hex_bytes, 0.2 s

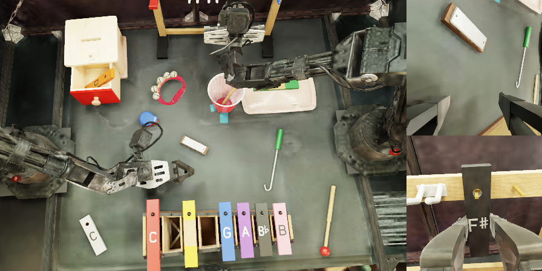R 66 669 547, -1 0 100, 100 -1 1, 26. L -64 807 133, 72 67 21, 68 -73 0, 59. Camera 854, -1 96 28, 100 1 0

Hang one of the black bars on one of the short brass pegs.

7F07FD7FA80D7FE80358C800800800800800800030
